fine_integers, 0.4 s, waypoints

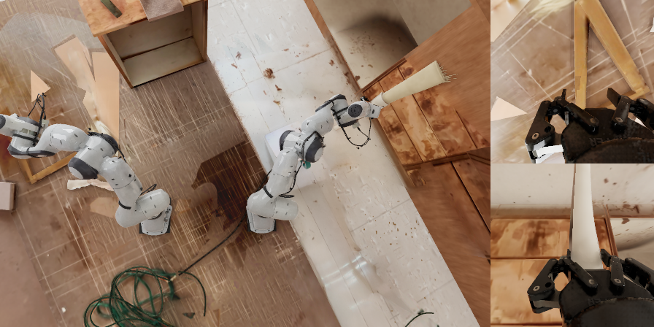R 585 -958 198, 32 -67 -68, 90 43 -1, 67. L 374 904 124, 0 0 -100, -99 11 0, 88. Camera -7 0 1842, 15 -12 -98, -1 -99 12
58472,-95842,19776,12645,20206,-5657,6676,37426,90437,12362,-20882,23423,-33,8777

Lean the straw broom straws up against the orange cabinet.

58357,-95734,19650,12588,20145,-5745,8760,37509,90186,7820,-20964,23365,-51,7219
